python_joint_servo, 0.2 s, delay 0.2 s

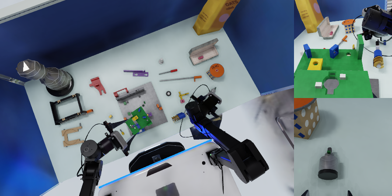R joints 9 92 26 7 55 55, 292 -405 33, 42 -77 -49, -89 -46 -2, 37. L joints -21 80 43 17 51 28, 300 37 204, 25 -94 -22, -96 -21 -19, 68. Camera 284 -35 968, 14 -6 -99, -37 -93 0
right.servo_j([0.158, 1.599, 0.460, 0.120, 0.954, 0.959])
right.gripper.move(0.037)
left.servo_j([-0.362, 1.400, 0.751, 0.298, 0.898, 0.486])
left.gripper.move(0.068)

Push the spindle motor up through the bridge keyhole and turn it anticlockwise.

right.servo_j([0.078, 1.670, 0.449, 0.297, 0.883, 0.821])
right.gripper.move(0.038)
left.gripper.move(0.027)
